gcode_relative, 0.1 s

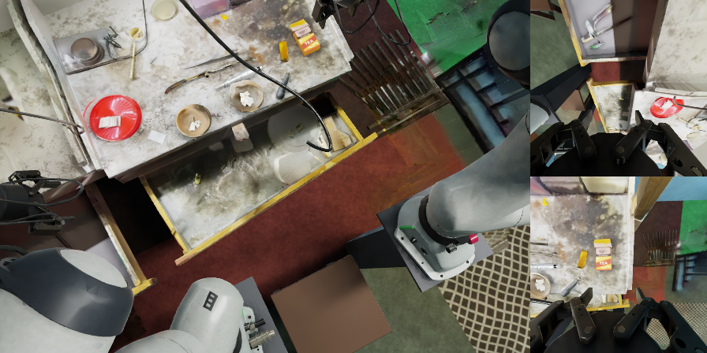R 591 -331 144, 0 -1 -100, 0 -100 1, 88. L 419 491 168, 1 -41 -91, 100 3 0, 88. Camera 68 143 1021, 23 -11 -97, -44 -90 0

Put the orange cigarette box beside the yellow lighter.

T2 G91 G1 X0.0 Y0.0 Z0.0 A0.0 B0.0 C0.0 S87.4
